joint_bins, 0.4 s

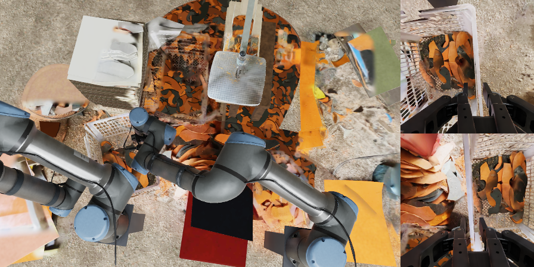R joints -21 -158 -58 -54 95 -131, 391 333 -167, -8 3 -100, -33 94 5, 25. L joints -21 -135 -155 19 90 -131, 217 583 -163, 0 -2 -100, -34 94 -2, 26. Camera 61 32 1258, 27 4 -96, 13 -99 0

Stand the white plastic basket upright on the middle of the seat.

126 108 150 129 128 113 153 136 88 136 160 128 122 152
